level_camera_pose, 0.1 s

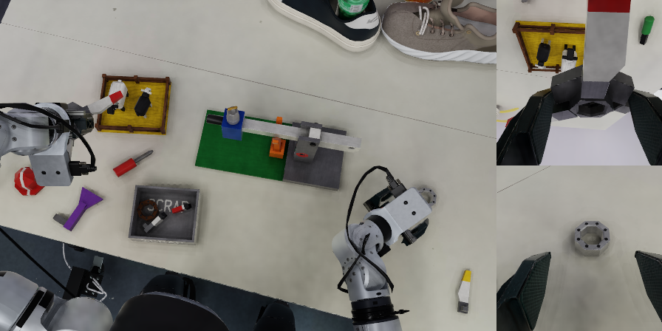R 289 903 201, 72 50 48, 56 0 -83, 65. L -279 763 304, -1 91 40, -100 -1 0, 56. Camera 947, 0 96 29, 100 0 0
R572726300572550548556500417065 L430691326499591540400499500056

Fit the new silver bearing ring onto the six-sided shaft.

R573725300573549548555500416066 L430691326499591540400499500045
